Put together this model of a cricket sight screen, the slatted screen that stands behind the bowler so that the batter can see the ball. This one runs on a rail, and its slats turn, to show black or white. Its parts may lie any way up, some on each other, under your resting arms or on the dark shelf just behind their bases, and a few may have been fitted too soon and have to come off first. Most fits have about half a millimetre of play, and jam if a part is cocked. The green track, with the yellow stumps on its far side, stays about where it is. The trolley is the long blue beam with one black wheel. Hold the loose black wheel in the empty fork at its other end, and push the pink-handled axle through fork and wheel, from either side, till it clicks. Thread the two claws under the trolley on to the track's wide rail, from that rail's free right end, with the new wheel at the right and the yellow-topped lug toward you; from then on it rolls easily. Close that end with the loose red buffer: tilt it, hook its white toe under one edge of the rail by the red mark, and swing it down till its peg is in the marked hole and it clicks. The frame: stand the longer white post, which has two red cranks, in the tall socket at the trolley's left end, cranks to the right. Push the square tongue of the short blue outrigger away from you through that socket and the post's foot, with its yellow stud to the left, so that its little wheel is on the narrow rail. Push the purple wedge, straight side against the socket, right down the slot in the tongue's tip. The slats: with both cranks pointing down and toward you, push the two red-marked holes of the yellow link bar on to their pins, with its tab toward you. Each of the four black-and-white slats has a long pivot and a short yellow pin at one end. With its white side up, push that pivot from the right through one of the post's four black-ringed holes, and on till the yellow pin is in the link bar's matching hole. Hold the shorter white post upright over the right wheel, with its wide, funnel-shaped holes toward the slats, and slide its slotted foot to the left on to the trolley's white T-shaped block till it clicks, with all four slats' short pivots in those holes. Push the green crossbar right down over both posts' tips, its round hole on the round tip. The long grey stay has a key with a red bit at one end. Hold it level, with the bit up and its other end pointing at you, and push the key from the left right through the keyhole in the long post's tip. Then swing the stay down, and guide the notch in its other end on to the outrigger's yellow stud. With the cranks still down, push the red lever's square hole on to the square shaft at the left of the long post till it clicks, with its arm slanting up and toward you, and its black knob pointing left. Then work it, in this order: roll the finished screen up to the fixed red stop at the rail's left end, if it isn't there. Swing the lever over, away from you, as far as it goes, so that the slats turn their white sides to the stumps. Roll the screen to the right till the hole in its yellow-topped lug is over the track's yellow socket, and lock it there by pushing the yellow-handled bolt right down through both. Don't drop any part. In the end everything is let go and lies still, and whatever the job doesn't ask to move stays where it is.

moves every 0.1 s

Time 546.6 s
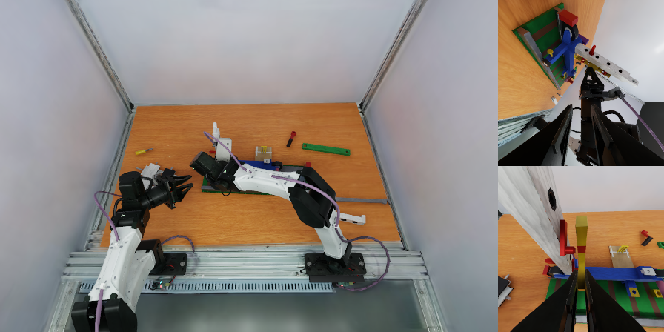C559 R480699383502553584600500498008 L453690352572531562490416553027

R502500501
hold
hold
hold
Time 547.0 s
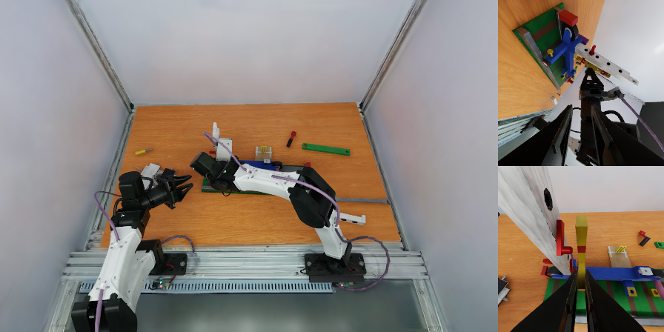C559 R481699383503553585600499497008 L453690352572531562490416553027

hold
hold
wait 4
R499501496501500500494
R498500492501501501494
